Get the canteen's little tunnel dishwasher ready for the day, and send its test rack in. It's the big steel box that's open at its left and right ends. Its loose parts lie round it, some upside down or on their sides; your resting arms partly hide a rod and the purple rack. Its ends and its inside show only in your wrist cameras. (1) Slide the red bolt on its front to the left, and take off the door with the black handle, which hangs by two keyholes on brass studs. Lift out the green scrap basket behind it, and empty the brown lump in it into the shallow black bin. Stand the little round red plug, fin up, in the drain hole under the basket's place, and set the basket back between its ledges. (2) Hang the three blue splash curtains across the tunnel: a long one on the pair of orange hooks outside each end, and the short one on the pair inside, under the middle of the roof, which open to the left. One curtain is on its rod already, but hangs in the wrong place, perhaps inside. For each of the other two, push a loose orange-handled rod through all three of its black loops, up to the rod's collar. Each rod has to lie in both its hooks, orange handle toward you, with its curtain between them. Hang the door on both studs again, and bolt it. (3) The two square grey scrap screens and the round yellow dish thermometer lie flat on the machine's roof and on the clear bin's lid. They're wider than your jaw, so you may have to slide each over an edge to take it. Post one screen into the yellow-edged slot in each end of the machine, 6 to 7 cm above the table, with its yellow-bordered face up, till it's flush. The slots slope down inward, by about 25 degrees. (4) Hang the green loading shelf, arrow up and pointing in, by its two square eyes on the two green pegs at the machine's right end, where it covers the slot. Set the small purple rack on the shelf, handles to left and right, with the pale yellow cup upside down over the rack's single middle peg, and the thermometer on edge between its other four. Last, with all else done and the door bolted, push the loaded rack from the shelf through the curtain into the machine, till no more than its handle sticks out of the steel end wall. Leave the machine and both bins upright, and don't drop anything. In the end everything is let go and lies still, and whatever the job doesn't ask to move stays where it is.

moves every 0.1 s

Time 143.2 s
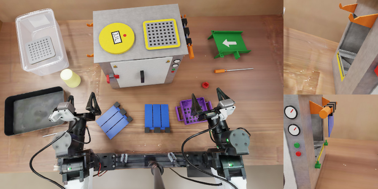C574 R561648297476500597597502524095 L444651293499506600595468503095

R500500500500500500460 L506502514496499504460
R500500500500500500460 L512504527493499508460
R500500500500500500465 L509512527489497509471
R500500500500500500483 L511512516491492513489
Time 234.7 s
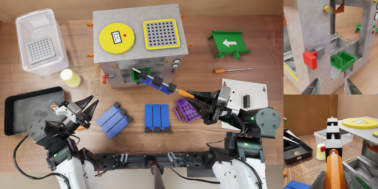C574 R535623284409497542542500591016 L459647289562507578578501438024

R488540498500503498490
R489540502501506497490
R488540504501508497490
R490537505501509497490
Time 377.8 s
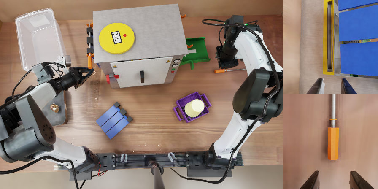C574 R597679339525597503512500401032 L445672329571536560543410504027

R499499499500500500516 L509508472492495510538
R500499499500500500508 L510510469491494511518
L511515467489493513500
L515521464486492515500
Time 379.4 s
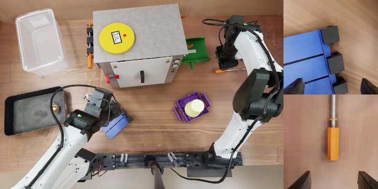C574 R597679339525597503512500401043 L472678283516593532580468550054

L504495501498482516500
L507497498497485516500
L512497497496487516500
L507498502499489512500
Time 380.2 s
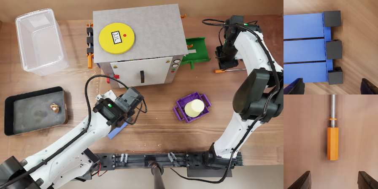C574 R597679339525597503512500401043 L480676280492597523577491563054

L507502503500494508500
L506502503500495508500
L507502503500495508500
L505503503500496508500
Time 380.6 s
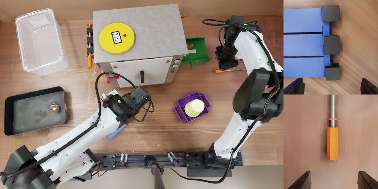C574 R597679339524597503512500401043 L482675280487597519575497566054

L503503503501496506500
L500503503502497505500
L499502503502498505500
L499503502502498505500
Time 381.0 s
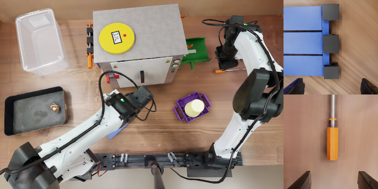C574 R597679339524597503512500401043 L483675280486597519574498567054

L499503503502499505500
L498503502502499504500
L499501502502499502500
hold
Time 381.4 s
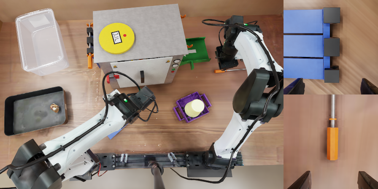C574 R597679339524597503512500401043 L483676281482596520574500568054

hold
hold
hold
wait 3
R503514501 L497515503
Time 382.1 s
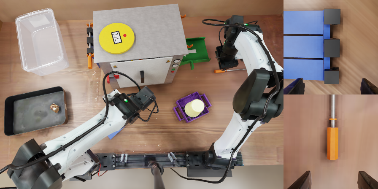C574 R597679339525597503512501401043 L483676281482596521573499568054

R506526502 L494526506
R507528501 L489530503
R507530499 L483531498496500504500
R506531500497499500500 L485528499497501503500
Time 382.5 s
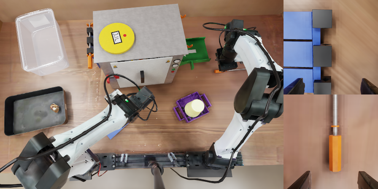C574 R599684340525597506510504401043 L483683284484596523573496568054

R504532500496499501500 L486526499497501503500
R503529499495498501500 L486520497496501503500
R502531497495498501500 L487517497496501503500
R502530498495498501500 L488516497497501502500
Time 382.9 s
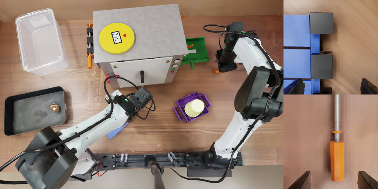C574 R600687340525597507510505401043 L482688285484596522573497568054

R501529497495498501500 L488517496497501502500
R501527497495498501500 L488514495497501503500
R501527497495498500500 L489514495497501503500
R501527498495498500500 L489514496497500502500
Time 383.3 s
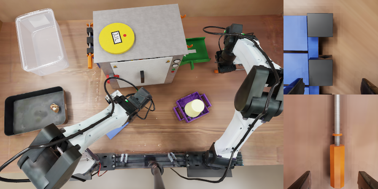C574 R601690341525597507510505401043 L482691286484596523574497568054

R502529497495498500500 L488516496497500502500
R502527497495498500500 L488514496497500502500
R501524496494498501500 L488511495497501503500
R501521497495498501500 L489508494497501502500
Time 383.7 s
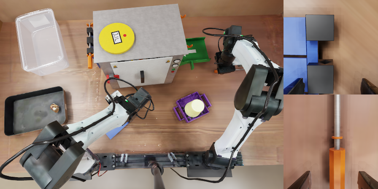C574 R601692340525597507510504401043 L481693286483596522574497568054

R500520498495498500500 L490507495497500502500
R500519498495498500500 L490507495497500502500
R500519498495499500500 L490507495497500502500
R500515499497499500500 L492506495
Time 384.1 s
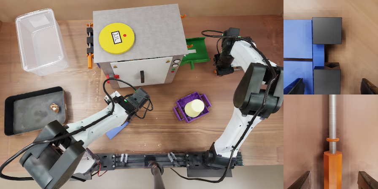C574 R601696339524597503510500401043 L479694285482596521573499568054

R500506501 L496503497
R501500503 L499502499
hold
hold
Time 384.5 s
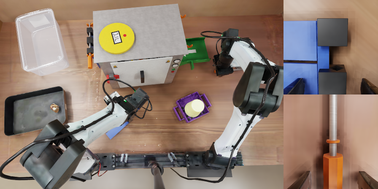C574 R601697339524597503511500401043 L479694285481596520574500567054

hold
hold
R500499501500500500460 L500500499500500500460
R500499501500500500460 L500500499500500499460
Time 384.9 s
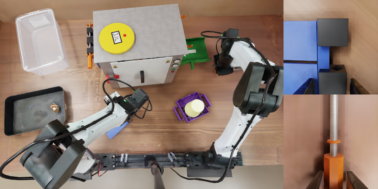C574 R601697339524597503511500401018 L479694285481596520574500567030

R500499501500500500480 L500500500500500499467
R500499501500500500486 L500500499500500499477
R500499501500500500486 L501500499500500499477
R500499501500500500486 L501500499500500499477
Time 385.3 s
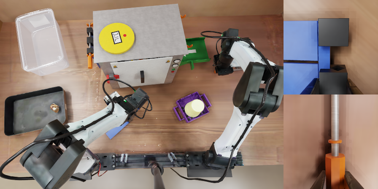C574 R601697340524597503511500401015 L479694285481596520574500567025

hold
hold
R500476499 L497481496
R500453498500498500490 L494462493
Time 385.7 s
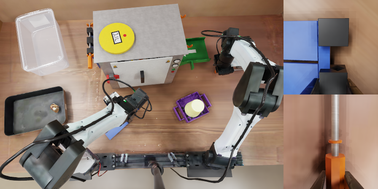C574 R601695339524597500511497401015 L477693282479596517574504567025

R498450497502492500490 L495448496501500498490
R497453497506486499490 L504443506505500495490
R496460494506484500490 L507450509506500495490
R493469486503482500490 L504452505505500496490
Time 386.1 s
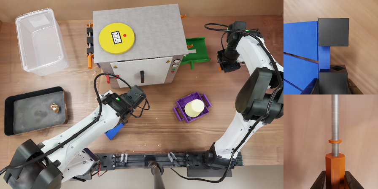C574 R601684338524597505522499403015 L474679280478596516574506567025

R491478482500480501490 L502451503505500496490
R491482482500481502490 L503452504506500495490
R489479483502479502490 L504455505508506497490
R487476481502476502490 L503458502508511500490
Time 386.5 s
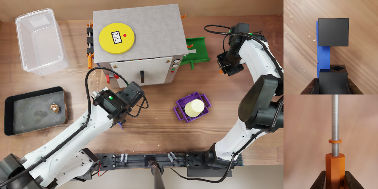C574 R599680332522597507540497409015 L473668279479596517575505566025

R486475478502473502490 L503466503510518503490
R485475478503471503490 L504472505512522504490
R484477477502471503490 L502477507513524506490
R483479477502471503490 L500480506512525508490
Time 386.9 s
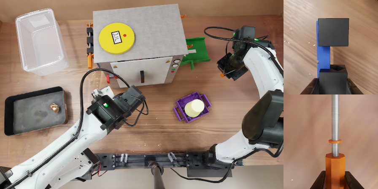C574 R596673326518597513563498423015 L474661279481594528586503551025

R484481476502471502490 L498483506512526510490
R483482475502470502490 L497485505511526511490
R483483474502470502490 L497485506512526512490
R483483473502470502490 L498485507512526512490
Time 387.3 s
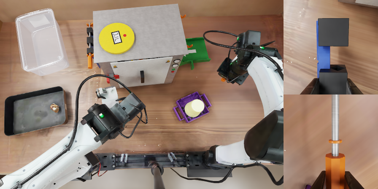C574 R592668319513597518582499443015 L474659280482589541596507528025

R482485472501470502490 L499485508512526512490
R482486471501471502490 L500485509511526512490
R482488471501471502490 L501485509511526513490
R482489470501471503490 L501485508511526514490
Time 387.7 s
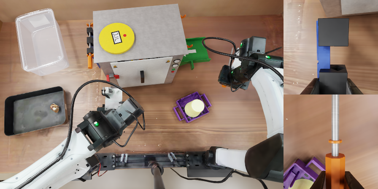C574 R588664311508598521595499468015 L475657283486584553599514504025

R482490470502470503490 L502485508511526514490
R481491470502470503490 L503485508511526514490
R480491470502470503490 L505486508511526514490
R480492470502470503490 L506486507511526514490
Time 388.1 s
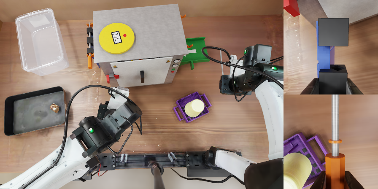C574 R585660303502598522600499496015 L477654286493577563595524481025

R480493469502470503490 L508487506511525515490
R480494469502470503490 L509487506511525515490
R480494469503470503490 L509487506511525515490
R479495470503471503490 L509487506511525515490
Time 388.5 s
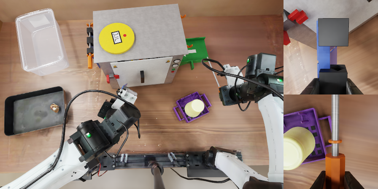C574 R581657294495598521597499524016 L480652289501571571585537462025

R479496469503471503490 L510487506511525514490
R479497469503470503490 L511489505510525514490
R478497469503470503490 L513490503510525514490
R478497469503470504490 L515491503509525514490
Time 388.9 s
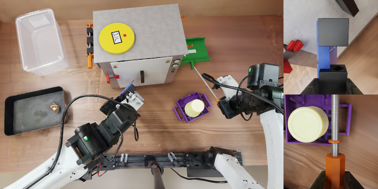C574 R577655284490597520587499550016 L484650291510564576568552448025

R478497469503470504490 L515492502509525513490
R477497469503469504490 L516492502509525513490
R477497469503469504490 L516492501510525512490
R478497469503470504490 L517492500510526512490
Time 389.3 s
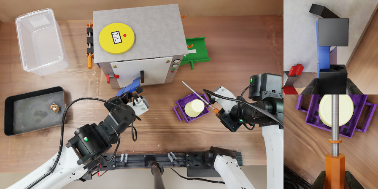C574 R573653275484597517570499572015 L488649293519558579548565441025

R477497470502470504490 L518492499510526511490
R477497470502470505490 L524492498509529510490
R471497479502475505490 L529493496508532508490
R467498489503480505490 L532492494508532505490
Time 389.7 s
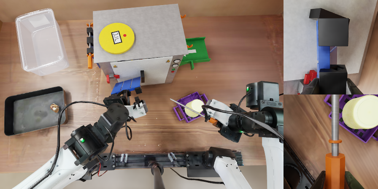C574 R567651267480597512546498589015 L487649295522554581525577442025

R471499493502488505490 L534492493505528501490
R476500498500497505490 L536492492504527499490
R479500502500501505490 L537492491503526496490
R481501503500503505490 L538491491502526495490
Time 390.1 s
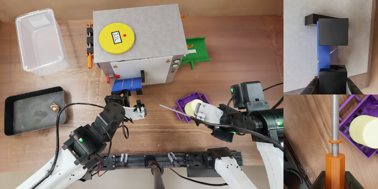C574 R560651267477597511537498593016 L487649295526553581511582443025

R484500502500504504490 L536491490501524494490
R486500501499504504490 L535490490501523494490
R489501501499503503490 L534491490501522493490
R492500500500503503490 L534493488503527496490
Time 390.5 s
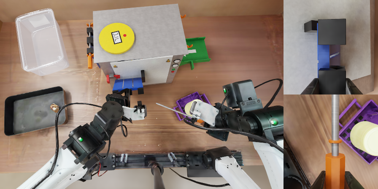C574 R557651268477597511538499592016 L489649296531552580505583444024

R494499499500502503490 L536494487505532499490
R495499499501502503490 L537495485507537503490
R495499499501501503490 L536494485509540505490
R495499499501501503490 L534491485508535502490
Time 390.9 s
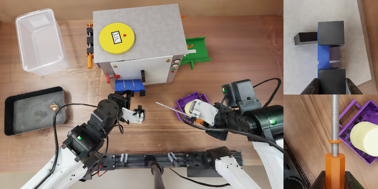C574 R557651268477597511539499592016 L492652294543553573489583446024

R496500498 L533487486507529499490
R496501498 L522485491506518498490
R496501498 L512487495504510498490
R497501498 L508488497503506497490
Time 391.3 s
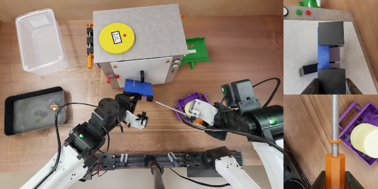C574 R556651268475596511540499592016 L498652292555552566478585451024

R499501498 L506488498502504497490
R500501498 L504489499502502497490
R500502499 L503490500502501497490
R501502499 L501490501
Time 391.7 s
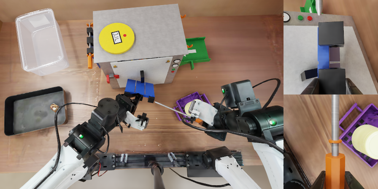C574 R556651268474596511540500592016 L499651291557551564478585452024

L501491501
L501491501
L501492501
L501492502
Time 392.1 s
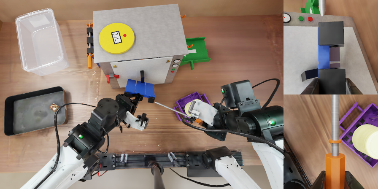C574 R556651268475596511540500592016 L499651291558551564478585452024

L500493502
L500493502
L500494502
L500494502
L500495502
L500495502
L500496502
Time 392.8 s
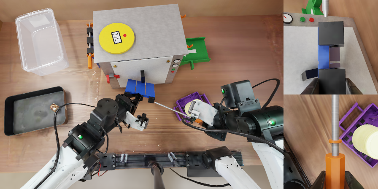C574 R556651268475596511540500592016 L499650291559550564479585452024

L500496502
L500497502
L500497502
R511501498500498500490 L500497501
R522502497501496499490 L500497501
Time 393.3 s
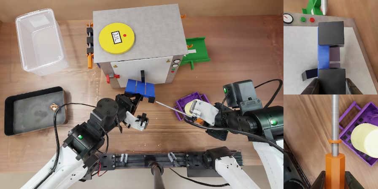C574 R558651268475596512541500591015 L499650291559550564479585452024

R520505506501488500490 L498500493
R512508517502478500490 L496502485
R504506514501480501490 L495503486
R501506517500481501490 L492512484497498501490
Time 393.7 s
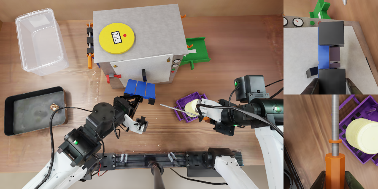C574 R563654271474596507528501596015 L499645288561545565482588456024

R500504518502483501490 L490522482493498502490
R500501516503487501490 L490528484491498504490
R496498511503492501490 L492536490482499502490
R492495508502495501490 L493541494473500500490
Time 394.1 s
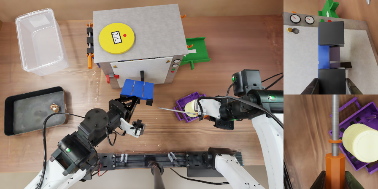C574 R563656274473596504516501599016 L496642286561543567486589456024

R490495508 L495539496468501497490
R489494507 L499532495467503493490
R489494508 L503528490473505493490
R489493508 L505527486480505496490
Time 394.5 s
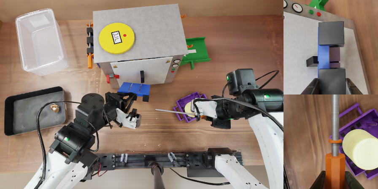C574 R560656275473596503513501599016 L494645289562551559492580440024

R491493508502503501490 L506527483484505498490
R491493508502503501490 L503527485486504500490
R491493507501503501490 L502528486486503501490
R492493507 L501528487487502501490
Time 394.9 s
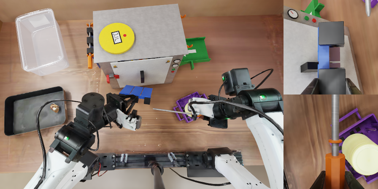C574 R557656275472596503513501599016 L495646288565553555492576436024

R495493507 L500524490490501501490
R496493507 L499520492493501501490
R497493507 L499519494494501502490
R497494507 L499514496496500502490
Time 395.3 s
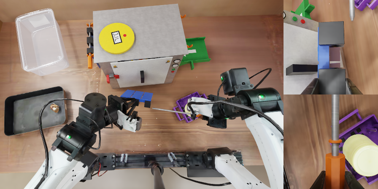C574 R557656275472596502514502599016 L495649286566556551491573432024

R497494507 L499507498
R498495505 L499503499
R499497503
R499498501
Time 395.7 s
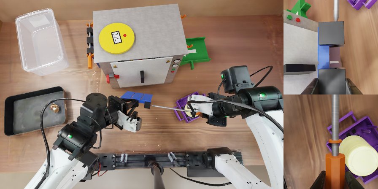C574 R556655277472596504515500599016 L495651285565557549491571430024

hold
hold
hold
hold
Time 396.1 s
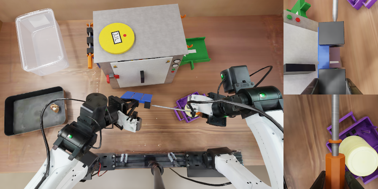C574 R556655277472596505515500599015 L495652285565558550491571430024

L500503501
L501505501
L503504501
L506500501
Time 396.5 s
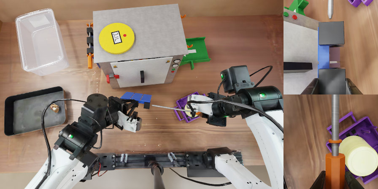C574 R556655277472596505515500599015 L495653285564558550490571430024

L508498500
L508498500
L507499501
L507498501500500499490
